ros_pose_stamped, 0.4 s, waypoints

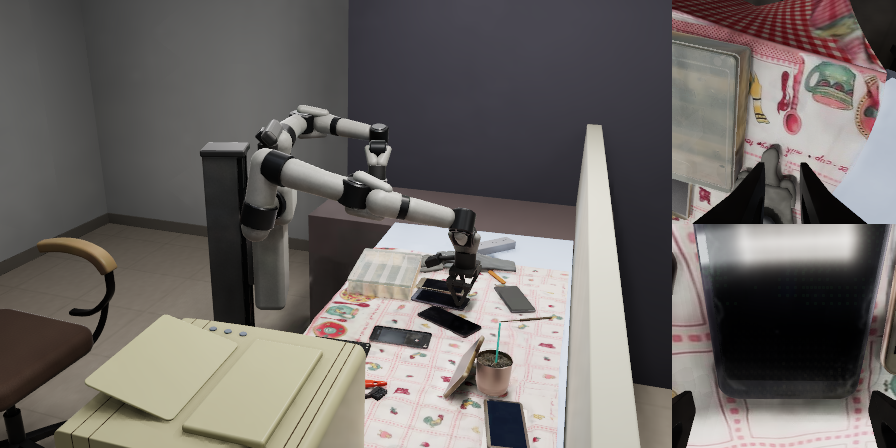R 586 -200 34, 1 0 -100, 40 92 0, 88. L 354 165 169, -2 -21 -98, 8 97 -21, 17. Base. Camera 268 -1808 829, -2 94 -34, 100 2 0
right_pose: {position: {x: 0.5858, y: -0.1995, z: 0.0337}, orientation: {x: 0.205, y: 0.979, z: -0.001, w: 0.006}}
right_gripper: {position: 0.0885}
left_pose: {position: {x: 0.3538, y: 0.1646, z: 0.1689}, orientation: {x: -0.042, y: -0.993, z: 0.108, w: 0.003}}
left_gripper: {position: 0.0173}
base: {forward: 0.0000, left: 0.0000, turn_left: 0.000}

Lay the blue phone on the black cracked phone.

right_pose: {position: {x: 0.5839, y: -0.1998, z: 0.0251}, orientation: {x: 0.207, y: 0.978, z: -0.002, w: 0.003}}
right_gripper: {position: 0.0899}
left_pose: {position: {x: 0.3538, y: 0.1647, z: 0.1686}, orientation: {x: -0.042, y: -0.993, z: 0.108, w: 0.004}}
left_gripper: {position: 0.0182}
base: {forward: -0.0001, left: -0.0001, turn_left: 0.000}
